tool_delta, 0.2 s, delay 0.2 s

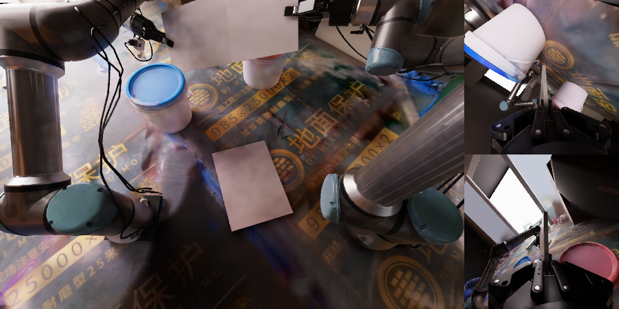R 164 319 622, -90 21 37, 42 60 68, 11. L -252 469 718, 84 14 -52, 34 60 72, 11. Camera 651, -2 90 43, 100 2 0

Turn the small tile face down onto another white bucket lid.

R511526482500497516489 L494509522504497484489
